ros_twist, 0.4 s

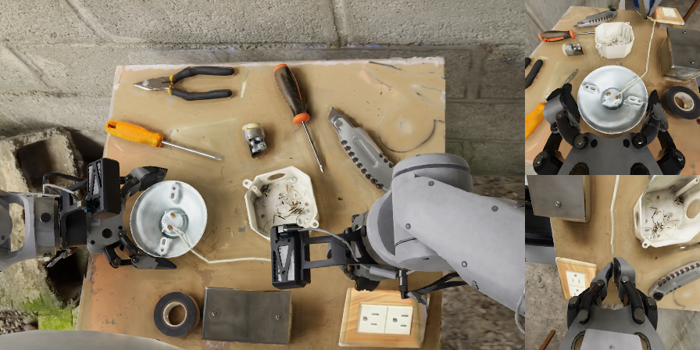R 278 -98 37, -4 43 -90, 99 12 1, 2. L 322 138 30, 20 -89 -40, -98 -22 0, 115. Camera 106 -192 956, 29 22 -93, 9 -98 -20

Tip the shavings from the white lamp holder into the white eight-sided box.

right_twist: {linear: {x: -0.001, y: -0.001, z: -0.008}, angular: {x: 0.00, y: 0.00, z: 0.00}}
right_gripper: {position: 0.000}
left_twist: {linear: {x: 0.000, y: 0.000, z: 0.000}, angular: {x: 0.00, y: 0.00, z: 0.00}}
left_gripper: {position: 0.109}
